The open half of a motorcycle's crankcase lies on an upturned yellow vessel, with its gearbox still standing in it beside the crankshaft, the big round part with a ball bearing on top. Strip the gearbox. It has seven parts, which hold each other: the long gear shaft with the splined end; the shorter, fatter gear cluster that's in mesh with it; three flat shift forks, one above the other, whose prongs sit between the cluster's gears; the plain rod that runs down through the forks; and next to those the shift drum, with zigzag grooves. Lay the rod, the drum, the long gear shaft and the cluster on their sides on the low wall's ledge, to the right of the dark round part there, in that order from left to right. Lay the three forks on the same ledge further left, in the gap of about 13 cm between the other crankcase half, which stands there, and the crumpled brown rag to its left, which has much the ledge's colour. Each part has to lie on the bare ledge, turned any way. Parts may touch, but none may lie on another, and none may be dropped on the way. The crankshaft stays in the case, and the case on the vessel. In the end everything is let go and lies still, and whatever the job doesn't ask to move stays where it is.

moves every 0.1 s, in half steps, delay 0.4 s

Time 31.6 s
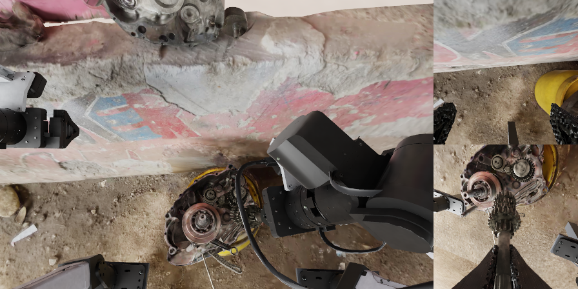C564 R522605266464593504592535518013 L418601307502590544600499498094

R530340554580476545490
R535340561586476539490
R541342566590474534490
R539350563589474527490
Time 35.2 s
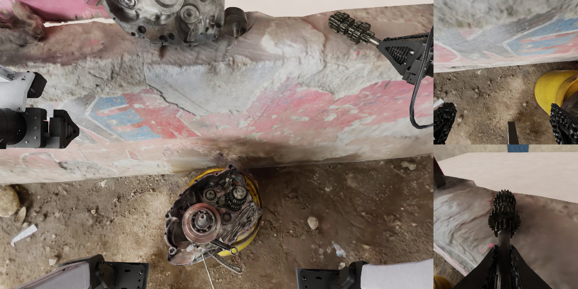C564 R584585349441527576580511559013 L418601307502590544600499498094

R501486503517500493490
R501492503512502494490
R503496504510502494490
R504498502507502495490
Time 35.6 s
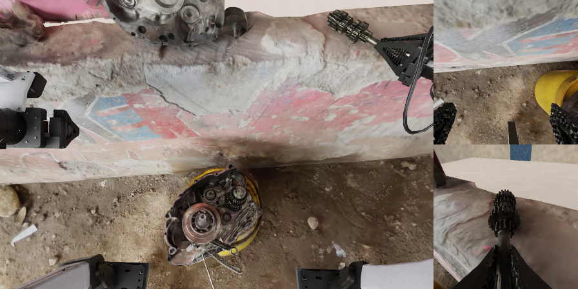C564 R584586351439522576579506561013 L418601307502590544600499498094

R503504504504504495490
R503510504504504495490
R505516504
R505518504499504497490
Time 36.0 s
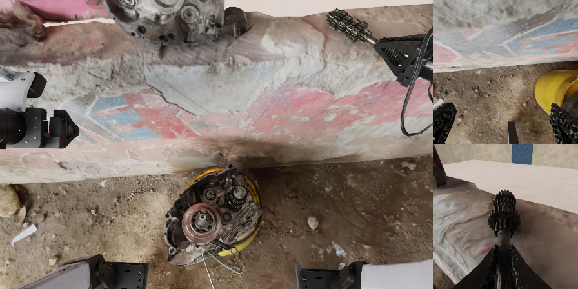C564 R584586351438520576578503562013 L418601307502590544600499498094

R505516504
R505516504496506498490
R505516504496506498490
R505516504496506498490
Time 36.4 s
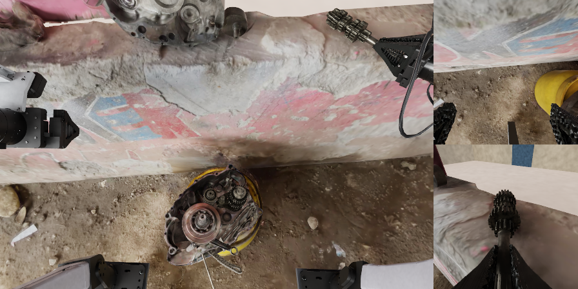C564 R584587351438519576578501563013 L418601307502590544600499498094

R505516504496506498490
R505516504496506498490
R505516504496506498490
R503516504496504498490
R503516504496504498527
R503516504496506498527
R505516504496506498521
R505506504
R505498503
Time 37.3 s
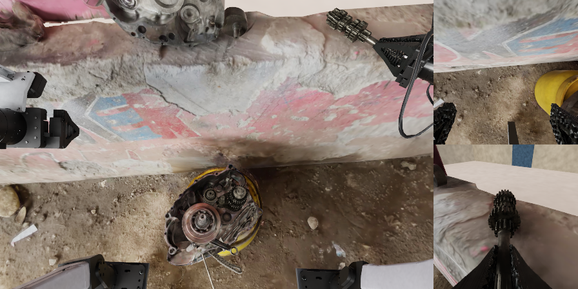C564 R584587351438519576578501563016 L418601307502590544600499498094

R504498502
R506464496
R511430492
R501400474493506492500
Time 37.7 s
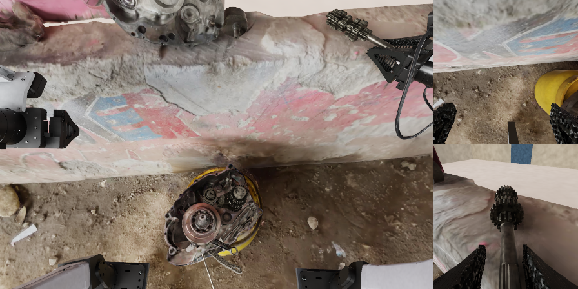C564 R584589351439520577578503562039 L418601307502590544600499498094

R491380458485510486500
R469420441471512482500
R450474434458514482500
R453524446458512486500
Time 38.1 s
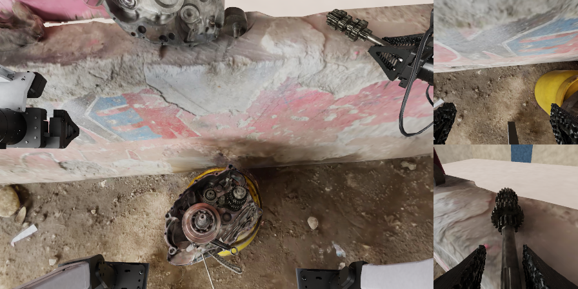C564 R584585351439521576579505562039 L418601307502590544600499498094

R454538447458514486500
R456532444464516483500
R454510443472514480500
R449500440478514481493
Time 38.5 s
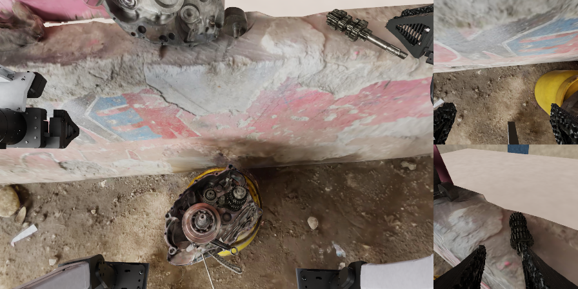C564 R578570345443533575581506559039 L418601307502590544600499498094

R451494436480516482493
R451496436481518484495
R450504438480518486500
R454510443477520487500
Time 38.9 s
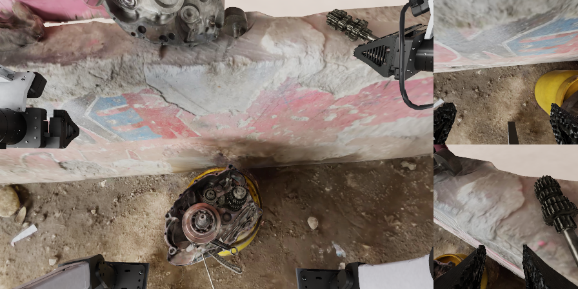C564 R568581339447554566583516554038 L418601307502590544600499498094

R456518444477522489500
R457526446475522488500
R459528447475522488500
R461526448477522489500
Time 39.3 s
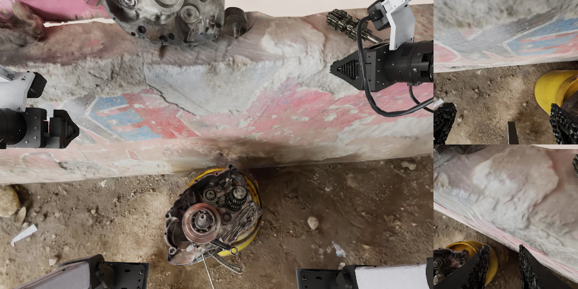C564 R556585332453566558585517549032 L418601307502590544600499498094

R481514462486518493500
R481518466484518492500
R474522466482518491500
R454530458477516491500
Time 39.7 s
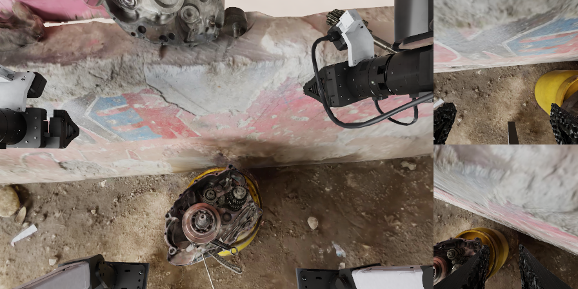C564 R545592324459578548588520542032 L418601307502590544600499498094

R467524471482514491500
R471532477480518491500
R468534478478518490500
R453536469478516490500
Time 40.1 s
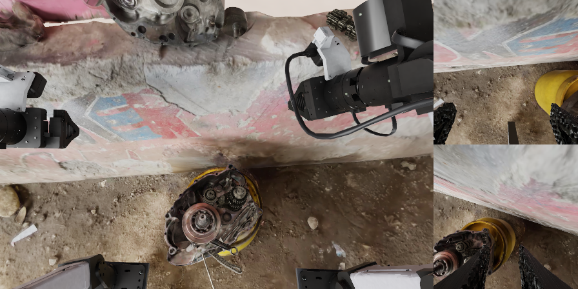C564 R538597318464584540591522536032 L418601307502590544600499498094

R465522476484514492500
R468518478486516491500
R466520479485518490500
R451526472482516491500
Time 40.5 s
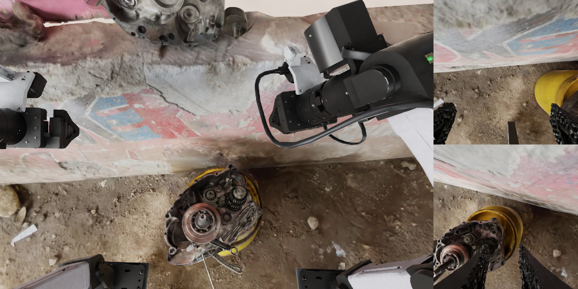C564 R529604312469590529593523530032 L418601307502590544600499498094

R465518481486514493500
R467522480486514493500
R465522481483516494500
R451530472479514492500
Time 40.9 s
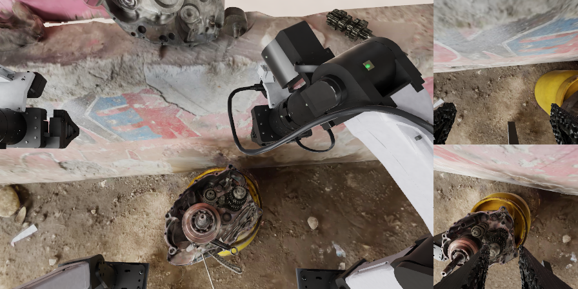C564 R520610307473595518595522523032 L418601307502590544600499498094

R461524479483512494500
R465528476481512493500
R464530474479514497500
R454540467475514497500
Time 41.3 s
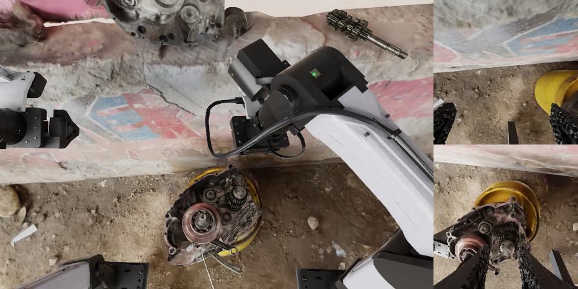C564 R513617303478597509596521517032 L418601307502590544600499498094

R462530473479510497500
R465536472477510498500
R468536474479512499500
R469538472477512498500
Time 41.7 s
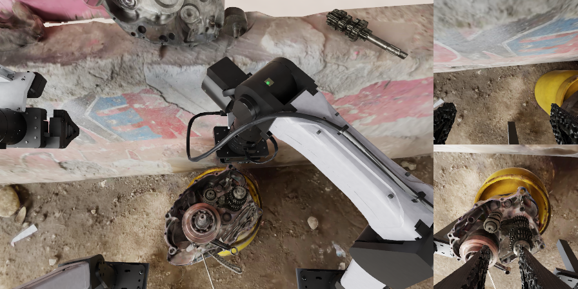C564 R506624299482598499598518510032 L418601307502590544600499498094

R471538473479510499500
R475538477480508499500
R482534482485506499500
R486528487487506500500
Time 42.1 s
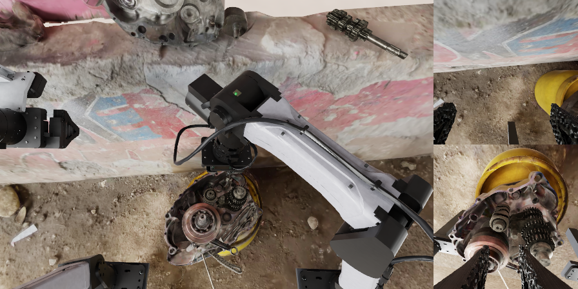C564 R500632295485598488599516504032 L418601307502590544600499498094

R488526488489504499500
R490522489491504500500
R490522489491504500500
R489520490491502500500
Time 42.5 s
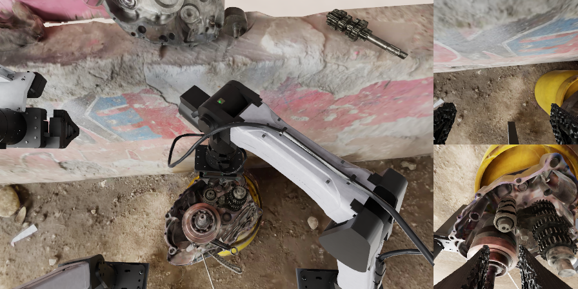C564 R497637291485597480599515499032 L418601307502590544600499498094

R491522491491502500500
R493518492492502498500
R495512493
R496508494
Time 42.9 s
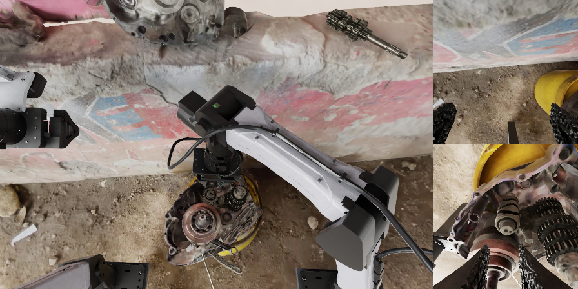C564 R496640290485596477599515496032 L418601307502590544600499498094

R497504496
R497502496
R499502497
R499502497
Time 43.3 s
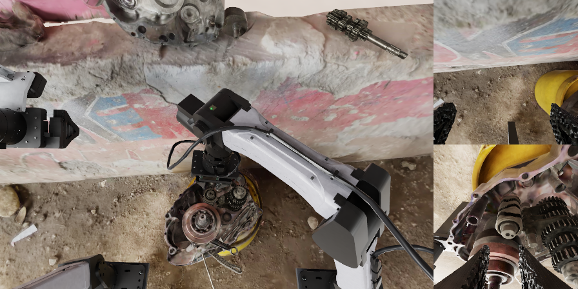C564 R495643289485595474599514495032 L418601307502590544600499498094

R499502497
R499502497
R499502497
R499504497
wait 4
R501512494496500498500
R500524491495500496500
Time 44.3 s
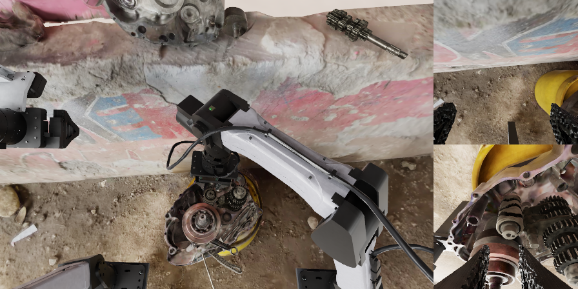C564 R495643289485595473599514495032 L418601307502590544600499498094

R500530487495500493500
R499530488496500494500
R497524492497500496500
R499520497497500496500
R500520500
R501522498497500496500
R500520496497500496500
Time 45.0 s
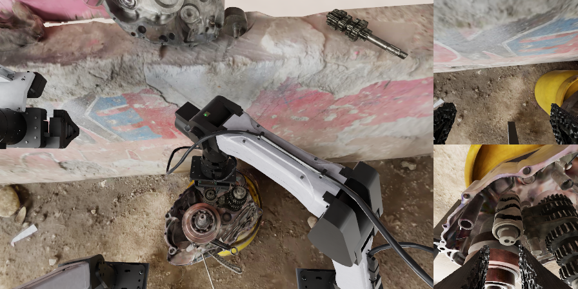C564 R495647287488595470599511495032 L418601307502590544600499498094

R499514497
R499508497
R501504498
hold
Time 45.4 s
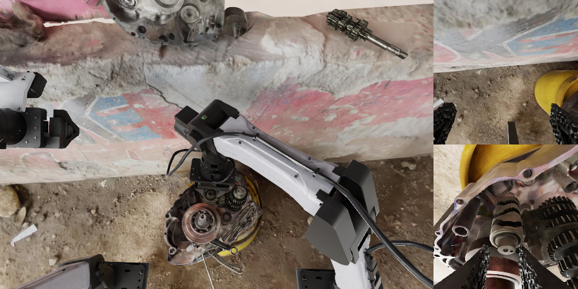C564 R494650287489595469599509494032 L418601307502590544600499498094

hold
hold
hold
hold
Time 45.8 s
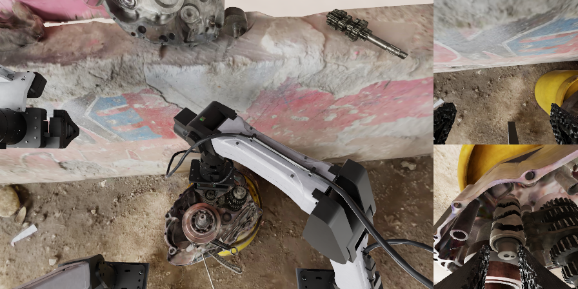C564 R494651287490594469599509495032 L418601307502590544600499498094

R503502499498500499468
R503502499498500499468
R500502500500500500483
R500502500500500500483
R500502500500500500482
R503488499
R504474497
